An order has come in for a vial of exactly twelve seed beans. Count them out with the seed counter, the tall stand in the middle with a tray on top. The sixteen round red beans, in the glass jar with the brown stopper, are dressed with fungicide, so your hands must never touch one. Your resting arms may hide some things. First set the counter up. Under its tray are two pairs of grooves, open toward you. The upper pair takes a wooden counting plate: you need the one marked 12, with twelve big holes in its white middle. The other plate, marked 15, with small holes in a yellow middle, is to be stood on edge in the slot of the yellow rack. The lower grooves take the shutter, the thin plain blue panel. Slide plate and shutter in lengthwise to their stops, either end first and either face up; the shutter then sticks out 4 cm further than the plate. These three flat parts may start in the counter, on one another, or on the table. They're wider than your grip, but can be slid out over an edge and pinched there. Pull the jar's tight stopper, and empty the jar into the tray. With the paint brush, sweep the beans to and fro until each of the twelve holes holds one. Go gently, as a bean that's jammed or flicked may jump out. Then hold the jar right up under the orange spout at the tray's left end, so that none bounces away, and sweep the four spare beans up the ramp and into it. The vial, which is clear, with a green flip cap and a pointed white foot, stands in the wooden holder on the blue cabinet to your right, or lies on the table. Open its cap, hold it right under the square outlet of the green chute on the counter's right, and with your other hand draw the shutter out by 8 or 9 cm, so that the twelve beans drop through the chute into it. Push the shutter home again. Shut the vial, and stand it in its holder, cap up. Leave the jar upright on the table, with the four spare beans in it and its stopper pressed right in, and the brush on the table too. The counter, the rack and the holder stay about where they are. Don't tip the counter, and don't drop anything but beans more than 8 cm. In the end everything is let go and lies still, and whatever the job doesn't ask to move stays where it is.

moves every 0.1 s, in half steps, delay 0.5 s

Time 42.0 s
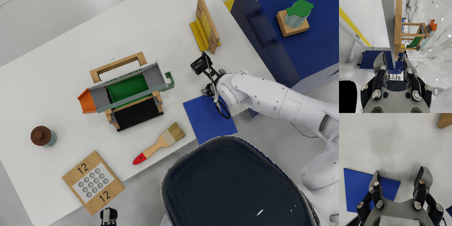C578 R544829352482593532576492564091e623747294 L449821231498500600493400499038e489757151

R504504498
R504504498
R502504497
R502504497
R504504498
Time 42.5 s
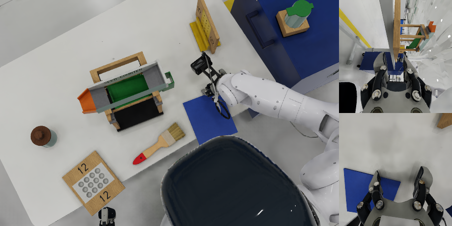C578 R544829352482593532576492564091e623747294 L448821232497499600493400499038e489758152

R497476505
R492448514
R500446493495504511460
R515462465491508522460 Le519506512
R524486461492508516460 Le521508515
R525492459492508516479 L493498500
R525492449489510521490
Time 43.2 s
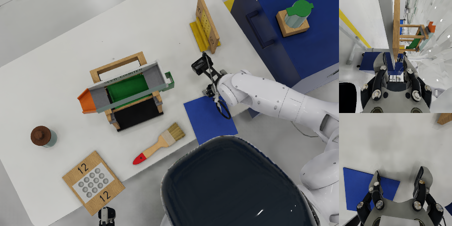C578 R546826351485594530576492564091e626746293 L448820232497499600493400499038e490758152

R532498445490510520500
R532498445490510520500 Le519508514
R532498442489510521500 Le522508518
R532498445489510521500 L496498500
R531500444489510521500
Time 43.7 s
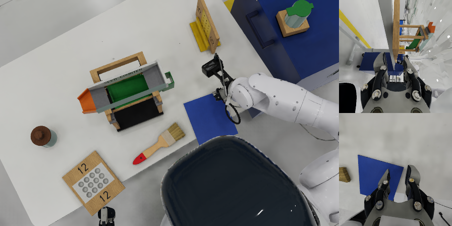C578 R551823339471593522581512557040e637741287 L448820232496499600493400499038e492759154

R532500442489510521500e538474439
R531500444490510520500e532476437
R529500445491510522500 Le517508518
R529500443490510524500 Le519508519
R531504444489512521500 L494498501
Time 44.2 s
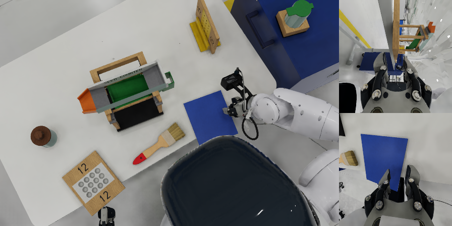C578 R559824324455588515581533548039e649733275 L448820232496499600494400498038e494760156

R531506444492512521500
R529504443492512524500
R528506444491512522500
R526508443491514525500 Le514506518
R524506442491516530500 Le514506518
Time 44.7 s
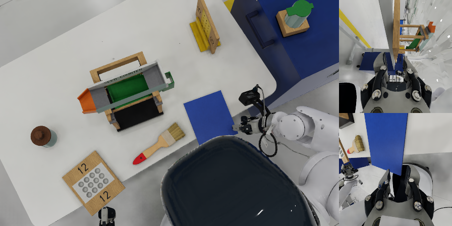C578 R566826307440579510576553537039e656727261 L448820232496499600493400499038e496760157

R519508458493512519500 L496498500
R511508474493510522500 L501500517
R501502479493512533500 L503502537502498501500
R496510491492514535500 L503498549
R486510508494514536500 L504498550
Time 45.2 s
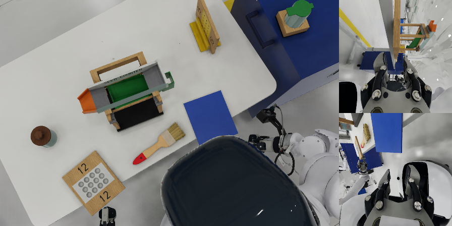C578 R572827291424563511564573524039e658724249 L448820232496499600494400498038e497761159

R473508532494512536500 L503500530500498500462e517508529
R464508546494512536500 L503498511500500500462e517506522
R460506557497510536500 L500500500500498500475
R460506553498508529500 L498500499500500500489
R465504549500506523500e445558508 L500500500500500500489
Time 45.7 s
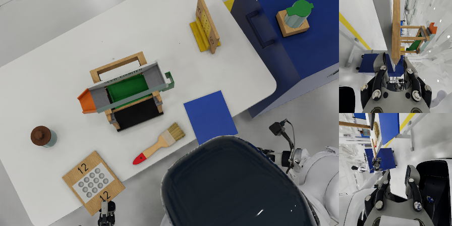C578 R572829285410542515544589513039e653731245 L448821240495498600494400498038e499762163

R476500530500504514500e459540491 L500500500500500500488
R482496533501508513500
R483496532501506513500
R482496533501506513500
R485496531501506513500e449534487 Le509502513
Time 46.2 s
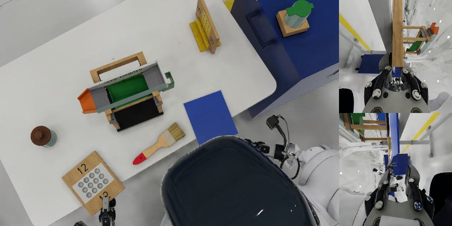C578 R563831294403517519518598505039e643746249 L448821241495498600494400498012e500763165

R486496529503506511500e454530490 Le508502514
R486496529501506510500
R487496528502506508500
R488496523502504508500
R490496520501504506500
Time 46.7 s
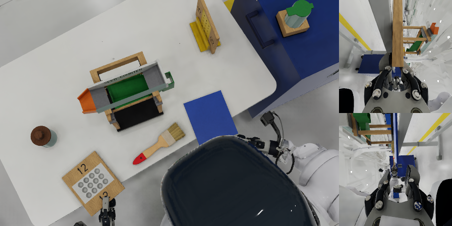C578 R560832298402508521509600503039e632754246 L448821241495499600494400498012e501763166

R494496517
R495496511
R496496510
R496496510
R497496508
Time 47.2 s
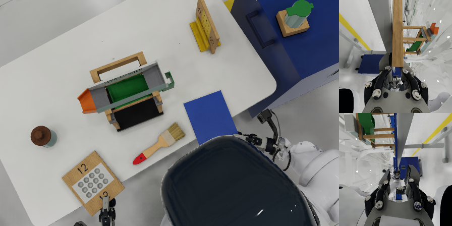C578 R557832301403502523503600502039e625759245 L448821241495498600494400498012e501763167

R498498503
hold
hold
hold
hold
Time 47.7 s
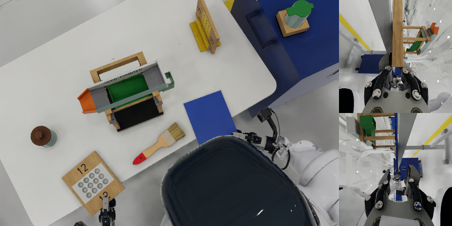C578 R557831302403502524503600503039e624759246 L448821241495498600494400498012e502763167

L500472500
L500444500498502499490
L508428495493508496490
L513428494485512493490
Re487506494 L518430494485514493490
Re485506493 L519428496485514490490
L521428497483516489490
L521426497484518492490
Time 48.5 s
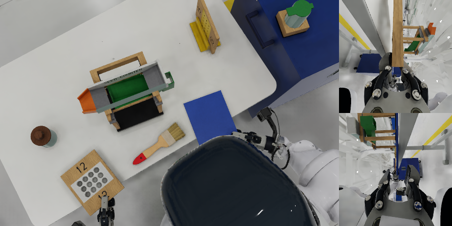C578 R557831303403502524503600503039e624759245 L448812242497501600491400501012e507761163

L526428500484518492490
L529430502484518492490
L526444504487514494490
L534450510489512495490
L547450515490514494490
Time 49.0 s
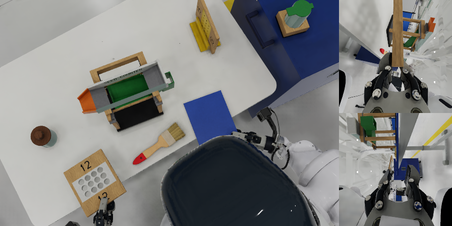C578 R557831303403502524503600503039e623760245 L451795242511516598482403518012e514754152

L543456515493512496490
R489500503 L547472520495508497490
R475498506499502502500 L560482525498506496490
R469496509e476510490 L567480532500506496490
R468498506e472510487 L568482535503504499490e524486496
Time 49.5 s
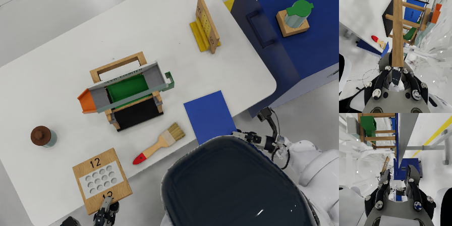C578 R557831303403502524503600503039e622760244 L458781245524527593478408532012e514750146

R469498509502504501500 L566482539506502501490e527486498
R471498508 L565486536507504500490
R483498504500502500462 L560480540515502502490
R495498504500500500462 L556476542522500507490
R502500501500500500475 L540482527514500504490
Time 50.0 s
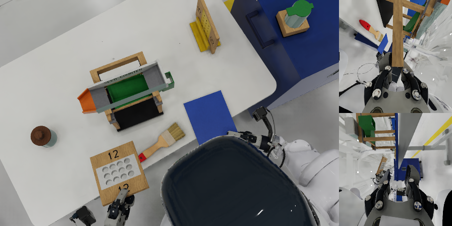C578 R551831303403502525502600502039e619761243 L471776252529528591478409535012e519747145

R502500501500500500495 L530484524516500505490
R502500501e489502495 L525480528521500508490
Re487504494 L526482526520500506490
L515490517511500505490
L512490515510498504490
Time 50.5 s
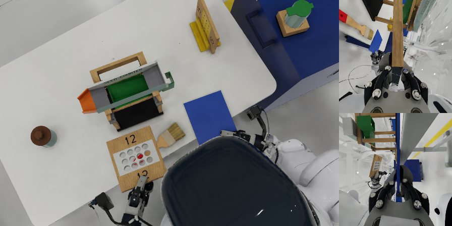C578 R548831304403501526502600503004e616762242 L484771261529519594482405524012e525745147

L512488515513498506490
L512490515512500503490e492504497
L510492514511500502490e487504494
L511490512510500504490
L513490510508500503490
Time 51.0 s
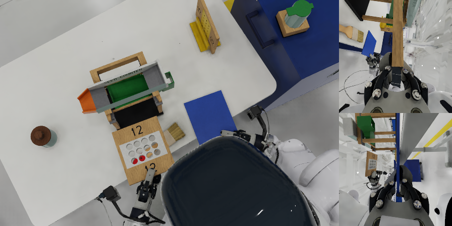C578 R548831305403501526502600503004e615762242 L489767265528507596489401511012e527745148

L510492511508500503490
L506494509508500503490
L504496505
hold
hold
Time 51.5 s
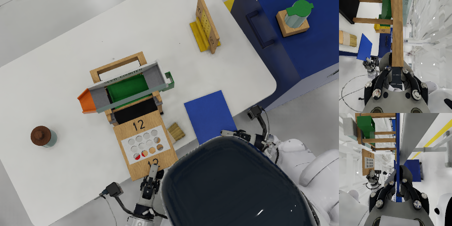C578 R548831305403501526502600503004e615762242 L492765267527500596492400502012e526746149

hold
L499498509
L496498518
L493500522
L493500522
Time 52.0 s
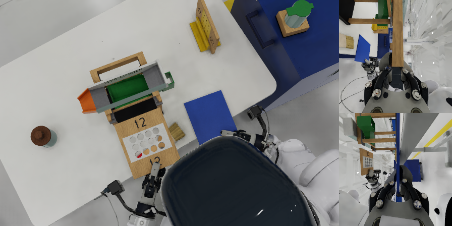C578 R548831305403501526502600503004e615762241 L492765268527497596494400499012e526747150

L494500520
L493498519e481512504
L494502513e481510500
L500506507
L499508506
L499506506
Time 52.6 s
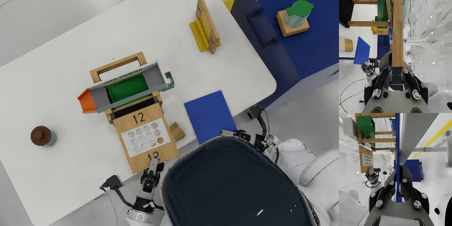C578 R548831305403501526502600503004e615762241 L491764273527497596494400499012e525749153

L496504510
L495502511
L495500511
L497498512
L496498514
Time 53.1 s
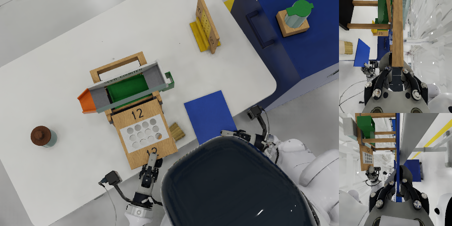C578 R548831305403501526502600503004e615762241 L490765275527497596493400499012e522752154

L495500511
L499500506
hold
hold
hold
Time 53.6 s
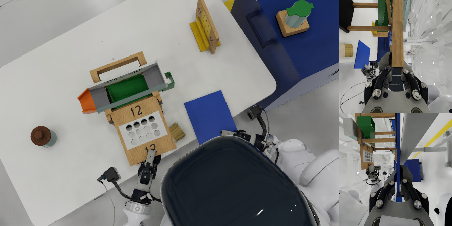C578 R548831305403501526502600503004e615762241 L489766278527497596494400499012e521753156

L494500517
L486498534
L481498545
L479498548
L480498551
L480498551
L480498551e463522536
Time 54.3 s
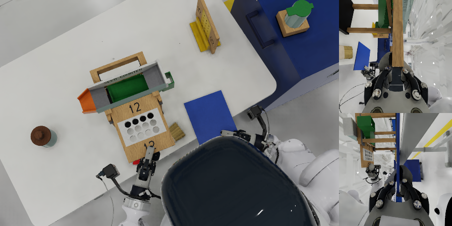C578 R548831305403501526502600503004e615762241 L487766282527497596493400499012e519755160

L478498550e460520534
L481498545
L486500538
L487500532
L493498519
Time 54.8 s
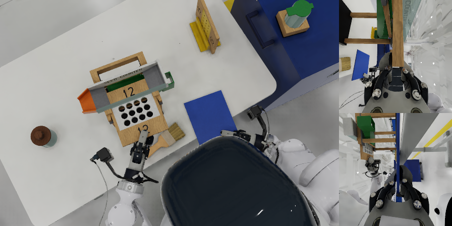C578 R548831305403501526502600503004e615762241 L482766294526497596493400499012e514761170

L493498515
L493500515
L492500516
L493500515e481504507
L493500515e481504504
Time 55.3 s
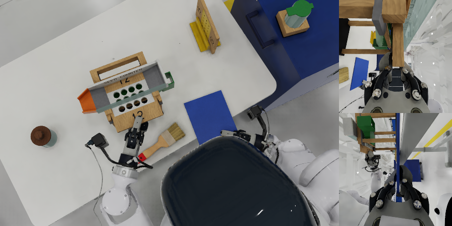C578 R548831305403501526502600503004e615762241 L479766303527497596493400499012e508764177

L494500513
L495500511
L497500505
hold
hold
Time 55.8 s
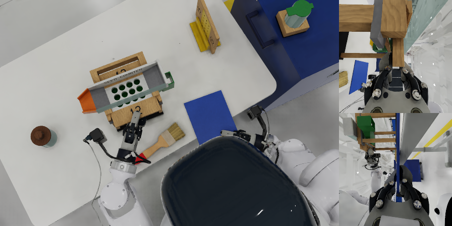C578 R548831305403501526502600503004e615762241 L477766307527497596493400498012e506765179

hold
L500500500501500498519
L500500500501500498519
L500500500500500500515
hold
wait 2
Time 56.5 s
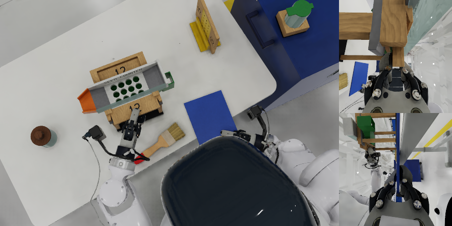C578 R548831305403501526502600503004e615762241 L476765308527496596493400498014e504765181

hold
L506502475
L511502455
L514504452
L506514468
L499522478497502501500
L497526486
